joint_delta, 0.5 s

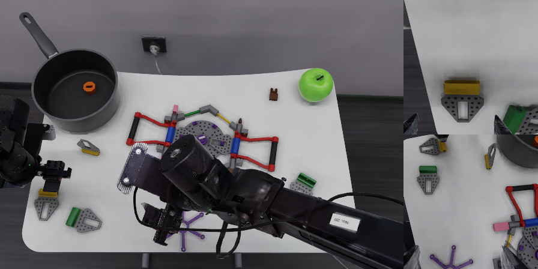R joints 59 89 61 -20 -2 -15, 221 56 195, 29 58 -76, 94 -33 11, 65. L joints 1 93 50 -43 -1 5, 265 310 65, 0 0 -100, -7 -100 0, 58. Camera 19 -13 841, 42 -2 -91, 0 -100 2

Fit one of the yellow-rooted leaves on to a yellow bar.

R500500500500500500501 L500548466580501501501
